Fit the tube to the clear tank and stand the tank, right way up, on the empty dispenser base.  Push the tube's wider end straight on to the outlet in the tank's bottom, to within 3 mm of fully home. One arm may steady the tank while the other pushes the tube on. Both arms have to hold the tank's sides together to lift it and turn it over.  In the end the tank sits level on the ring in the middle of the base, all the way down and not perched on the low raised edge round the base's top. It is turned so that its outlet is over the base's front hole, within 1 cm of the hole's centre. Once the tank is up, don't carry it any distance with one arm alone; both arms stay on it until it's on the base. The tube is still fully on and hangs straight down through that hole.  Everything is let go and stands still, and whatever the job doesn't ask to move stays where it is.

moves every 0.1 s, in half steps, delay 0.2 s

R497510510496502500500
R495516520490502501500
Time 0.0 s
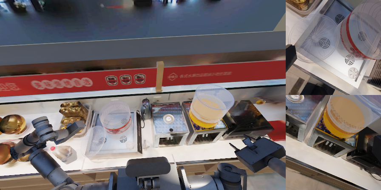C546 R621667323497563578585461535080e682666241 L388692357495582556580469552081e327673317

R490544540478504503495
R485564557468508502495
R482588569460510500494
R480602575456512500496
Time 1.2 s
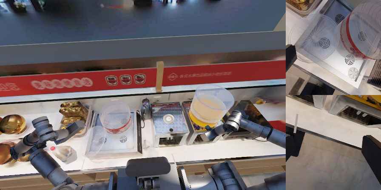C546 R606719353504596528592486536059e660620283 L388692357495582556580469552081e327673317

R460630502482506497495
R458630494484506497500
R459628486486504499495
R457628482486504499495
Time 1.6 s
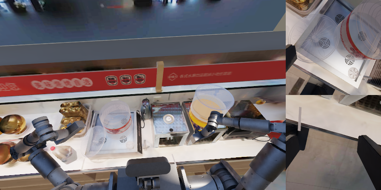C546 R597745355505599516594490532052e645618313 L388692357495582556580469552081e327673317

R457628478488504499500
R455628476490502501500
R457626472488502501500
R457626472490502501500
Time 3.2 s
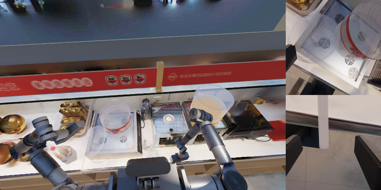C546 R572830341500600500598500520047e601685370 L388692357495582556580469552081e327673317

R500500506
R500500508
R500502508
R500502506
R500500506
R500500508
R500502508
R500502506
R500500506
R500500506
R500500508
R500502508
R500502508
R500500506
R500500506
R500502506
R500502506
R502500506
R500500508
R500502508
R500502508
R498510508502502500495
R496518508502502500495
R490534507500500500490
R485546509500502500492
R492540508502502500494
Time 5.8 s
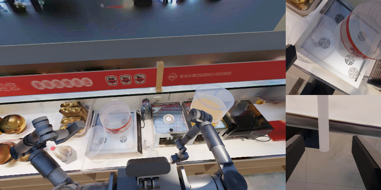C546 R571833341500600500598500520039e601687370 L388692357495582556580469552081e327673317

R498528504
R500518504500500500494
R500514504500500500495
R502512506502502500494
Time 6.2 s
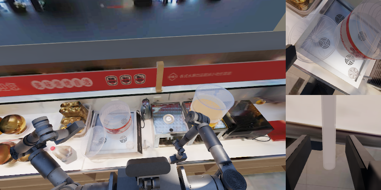C546 R570840342500600500598500519029e600694370 L388692357495582556580469552081e327673317

R500510506
R500510504500500500495
R500510506
R500506508502502500489
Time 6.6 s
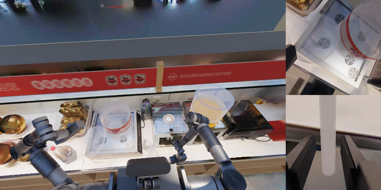C546 R570842342500600500598500519020e599696370 L388692357495582556580469552081e327673317

R502502506502502500489
R500502504500500500493
R500502506500500500495
R502500508502500500495
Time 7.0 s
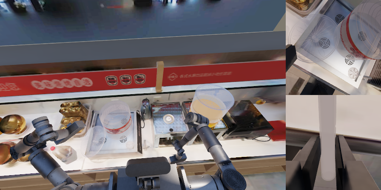C546 R570843342500600500598500519011e599696369 L388692357495582556580469552081e327673317

R502500508502500500504
R500502506
R500502506
R500500506
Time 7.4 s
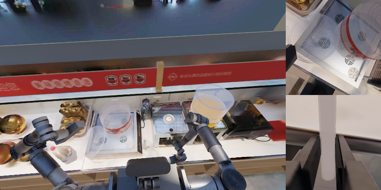C546 R570843342500600500598500519011e599696369 L388692357495582556580469552081e327672317

R500500506
R500500508
R502502508
R502502508
R500500506
R500500506
R500502506
R502502506
R502500506
R500500508
R500502508
R500502506
R500500506
R500500508
R502502508
R502502506
R500500506
R500500508
R500502508
R502502506
R502500506
R496488508502498502500 L500500492494494500500
R491476510504494504500 L501498482488488499500
R479444513507488512500 L504494462474478499492
R467418514509482519500 L505490446462466496492
R449402521513478523500 L509486438454456496490
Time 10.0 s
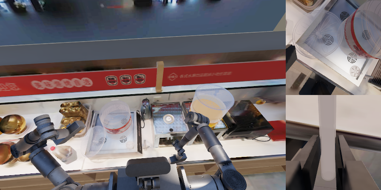C546 R568839341497600501597503524011e600693369 L388693354491587549575473560078e329669319

R431396526517476525500e547432490 L510486432450452495492e532440508
R416398528519478527500e543444490 L511488439448450495490e520450495
R410404529519480527500 L509488444450444495492
R408408529519480525500 L512492457450444493490
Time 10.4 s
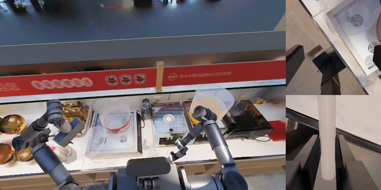C546 R556819343480598508590516541011e607680369 L389691340485598511549498587063e336660323

R406410531519480525500 L512494467452444491492
R404410535521482525500e524476491 L509500482452442489490e487506485
R406410537521484525500e526484491 L506504494454440490492e477512479
R408412539521486527500 L501508510457436488490
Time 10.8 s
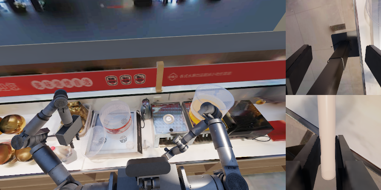C546 R537801348460590515578525557011e611671367 L392689331494595471510530595047e337658323

R407412545523486525500 L501512522459438486492
R411410549523488525500 L498522536459436486490
R413408553525490527500 L498526546461436484492
R419410558527492527500 L493532560463434484489
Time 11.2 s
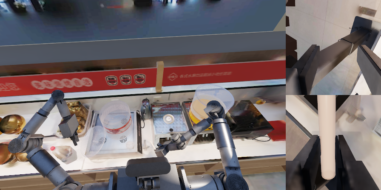C546 R517782355442578522565528570011e614668365 L393690333522581446473558577032e332663320

R421410560525492525500 L490536570465432484491
R422414568525492525500 L486544583467432484490
R424414576527492525500e520536503 L481550593467432484492
R430418578525494525500e518546503 L476554605469432486493
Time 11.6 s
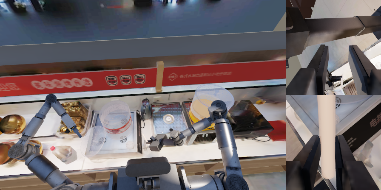C546 R499763366426561530553526581011e617670365 L393697347558562447453579539016e326674316

R432420583525496527500 L472558613473434489495
R431424585525496525500 L472558615474438491495
R431428585525496523500 L472558615476440491500
R431428587525498523500 L472558617478442493500
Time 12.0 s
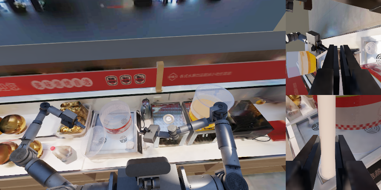C546 R483745381414539534543518588011e619678366 L388707370585545472452588497001e323683313

R431432587523498523500 L470558617476446495500
R429436586523498521500 L472556617476448497500
R429440584521500519500 L476558617478448499500
R438452569517500517500 L480556615476448499500
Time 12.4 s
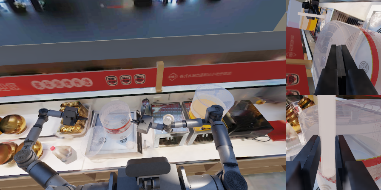C546 R468730398408517536538508592011e615690367 L382718396592539504465587464000e324689314

R449464557513500513500 L482554615474448499500
R468478540508502508500 L492552616472446501500
R481486527506502506500 L500550614468446500500
R491494516 L521542595472456501500
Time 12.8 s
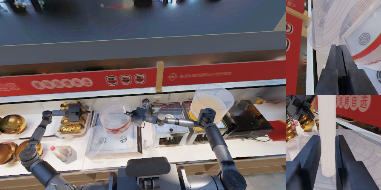C546 R456720411407502537537500593011e606701368 L377729422584542534487577438000e326692318

R499500510 L540536580476464501500
R504502506 L553526557488482499500
R504502508 L558520541
R504502508 L554520533
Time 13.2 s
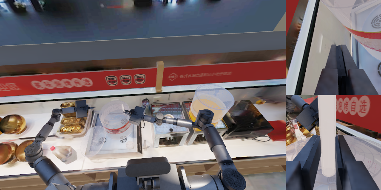C546 R454718412407499536536499593011e603704368 L381739441571550550510563423000e330692324

R504500508 L549518529
R504500508 L533512520
R504500508 L521508511
R504502508 L510504505
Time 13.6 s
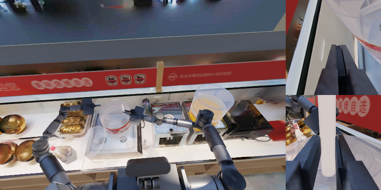C546 R454718412407499536536499593011e603704368 L391741448571550550510563423000e336693330

R504502508 L504502502
R502500504
R502500506
R504500506
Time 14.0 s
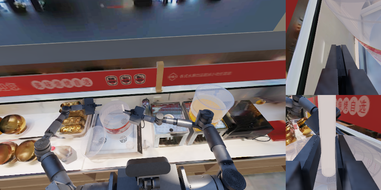C546 R454718412407499537537499593011e603704367 L393742450571550550510563423000e337693332

R504502504
R502502504
R502500504
R502500504
R502500506
R502500506
R502502504
R502502504
R504500504
R504500504
R502500504
R502500504
R502500506
R502502506
R502502504
R502500504
R502500504
R504502504
R502502504
R502500506
R506510508
R509518511
R508524508
R504522506
R502520504
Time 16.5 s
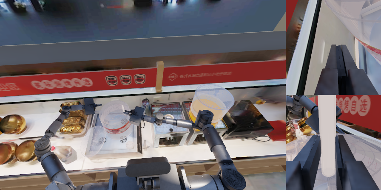C546 R454720412407499536536499593011e603707367 L393742450571550550510563423000e337693332

R504518506
R502518506
R502522504
R504522504
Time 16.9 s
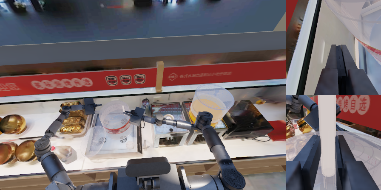C546 R454723413407499536536499593011e603710366 L393742450571550550510563423000e337693332

R504520504
R504516504
R504516504
R504512504
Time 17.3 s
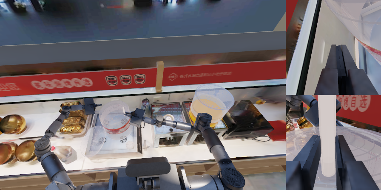C546 R454727413407499536536499593011e603714365 L393742450571550550510563423000e337693332

R504512504
R502506504
R502504504
R504504504
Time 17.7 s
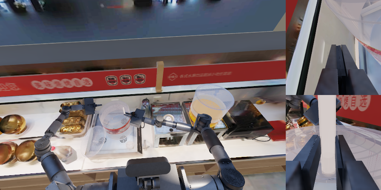C546 R454728413407499536536499593011e603716365 L393742450571550550510563423000e337693332

R504502506
R502504506
R502504504
R504502504
R504504504
R502504504
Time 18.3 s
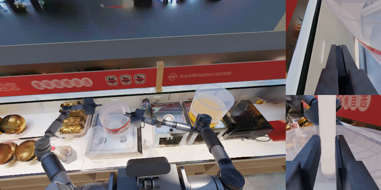C546 R454728413407498536536499593011e603716365 L393742450571550550510563423000e337693332

R502506504
R502508504
R504508504
R504508504
R502508504
R502508504
R504506504
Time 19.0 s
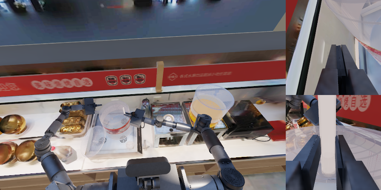C546 R454728413407498536536499593011e603717365 L393742450571550550510563423000e337693332

R504506506
R504506506
R504506504
R504508504
R504506504
R502500504
R502492504
R504492504
R502492504
R502494504
R504498504
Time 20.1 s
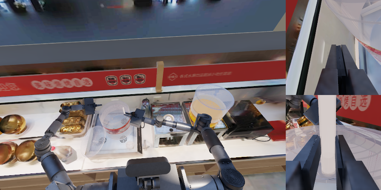C546 R454728413407499536536499593011e603715365 L393742450571550550510563423000e337693332

R504502506
R504502506
R502500504
R502500504
R502502504
R504502506
R504502504
R502502504
R502502506
R502500506
R504500504
R504500504
R502502504
R502502504
R502502504
R504500504
R502500504
R502500504
R502500504
R502502504
hold
R502498502
R502494502
R502496502
hold
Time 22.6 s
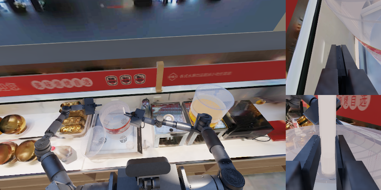C546 R455728413407499536536499593011e603715365 L393742450571550550510563423000e337693332

R502500504
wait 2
R500500502500500500519
R500500502500500500519
R502500500500500500508
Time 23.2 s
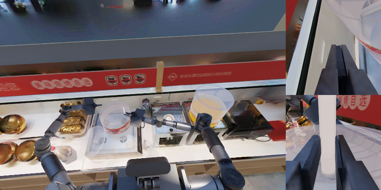C546 R455728413407500536536499593017e603714365 L393742450571550550510563423000e337693332

hold
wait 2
R508500498
R518498495
R535500488502506492500
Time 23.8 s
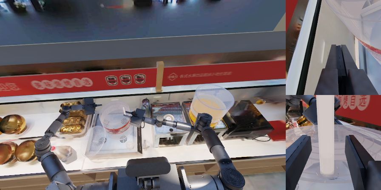C546 R455728413407500536536499593030e604713365 L393742450571550550510563423000e337693332

R545500486507514486500
R541498484517524475494
R535504486522534465494
R512524471528532469487 L504500498
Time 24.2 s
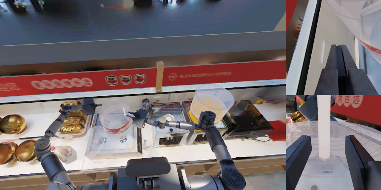C546 R463728412411505545545493589028e607707367 L393742450571550550510563423000e337693332

R492546460531530476487 L506500498
R476572453525528483490 L512500497
R464576454525524487492e399598479 L516500495
R463552474512512493495 L518500495
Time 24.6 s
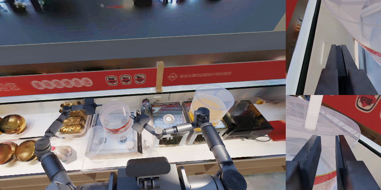C546 R467734409428509569562465570009e597699368 L394742449571550550510563423000e337693332

R466526490 L516500495
R482504507 L514500495
R488500507 L510500493
R490500505500500500504 L508500494
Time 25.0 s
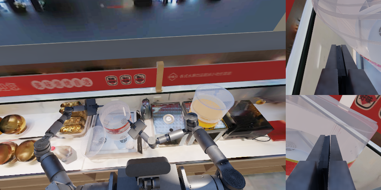C546 R461743405434507575566457561000e585710366 L398744448571550549509563423000e337693331

R492500504e500514496 L506500494
R494500504e504518496 L506498494
R496502504 L504498496
hold
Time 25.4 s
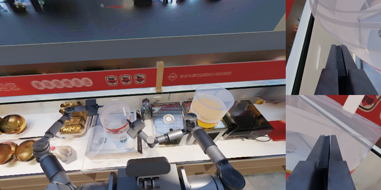C546 R459742406434507575566457562000e583711365 L399744447570550550510563423000e336693330

hold
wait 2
R502502506
R501500512500498500500 L500500500
R505500518 L494500496
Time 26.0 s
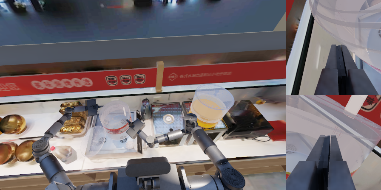C546 R458742406434507575566457562000e584712365 L399744447570550550510563423000e335693330

R511500525500498500500 L493500490
R516502533500496500500 L489500481
R518502539500496500500 L487500477
R520500543498496498500 L489498473
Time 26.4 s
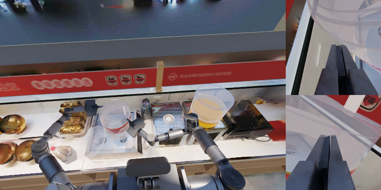C546 R459742409432507573564458564000e586711365 L397744446570551551510563423000e334693328

R518498541498496498500 L489498473
R518498541500496498500 L492498470
R514500537500496498500 L494498466
R512500537498496498500 L496500464
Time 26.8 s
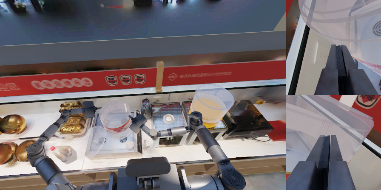C546 R463743418430508571562458566000e592708367 L394744441570551551510563423000e330692323

R510498537498494498500 L498500464
R510498537500494498500 L498498464
R508498536500496498500 L500498464
R504500536498496498500 L502498464
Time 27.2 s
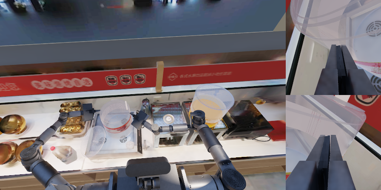C546 R465743426427510568559458569000e595705367 L393744434570551551510563423000e326692317

R502498536498496498500 L502498464
R500498536498496498500 L504498464
R496498536498494498500 L506498464
R494498536500494498500 L506498466
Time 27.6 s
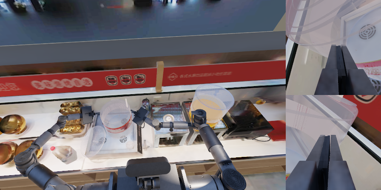C546 R466743434425512565556457571000e596703368 L394744426570551550510563423000e322692311

R494498536500494498500 L508500466
R492500534498496498500 L510500466
R490498534498496498500 L512498467
R484498533498494498500 L514498467
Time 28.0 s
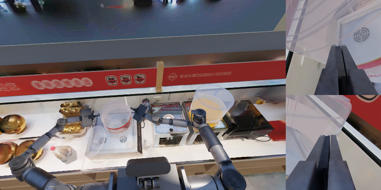C546 R465743441422514562551457574000e594702368 L395744420570550551511563423000e319692305

R484498533498494498500 L516500467
R485498527 L516500471
R485498523500496498500 L515498475
R487498515 L511500485
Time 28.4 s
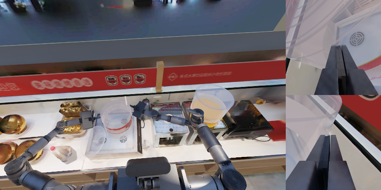C546 R463743448421516559548458577000e590701368 L398743414570550551511563423000e317692300

R491498510 L507500490
R504500508 L497500490
R514502509 L487500487
R519502513 L483500485
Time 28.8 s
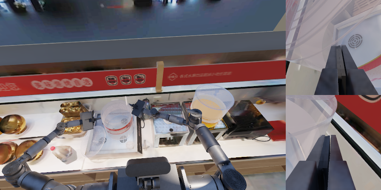C546 R460742450419516557546457578000e587701368 L399742411570550551511564424000e316691298

R521500515 L481500487
R516500503498502502500 L482500497498498496500
R511502491496504504500 L482502505496494492500
R518506471492510508500 L477506523491488481500
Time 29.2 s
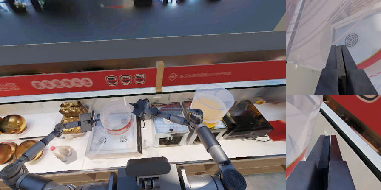C546 R463742452419516557546457578000e589701368 L397743408571550550510563423000e315692295

R528508457489514511500 L474508535487484471500
R527518441487516513500e550534497 L474522547484480463500
R528528433483518515500 L473532555480478459500
R518542425481518517500 L483548559478478459500
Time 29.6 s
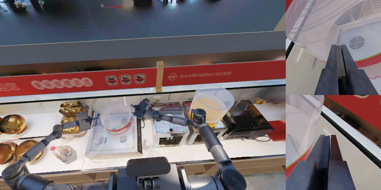C546 R467742446423514563555465576000e594703368 L392743414574541554528554421000e316695296

R508550422483520517500 L493556564478478459500
R494566420483518517500 L505572562480478459500
R486578421483518517500 L513582561480478459500
R482578433483514513500 L522582547482482465500
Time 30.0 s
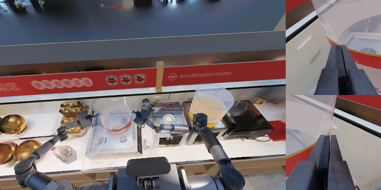C546 R471751432432513572570481569000e599716365 L387751427574525563556530422000e320705304

R477574443485510511500 L524574537485486473500
R484552463492508508500 L519554525491492481500
R487536473494504506500 L515536515495496488500
R495518490 L510518507498498496500
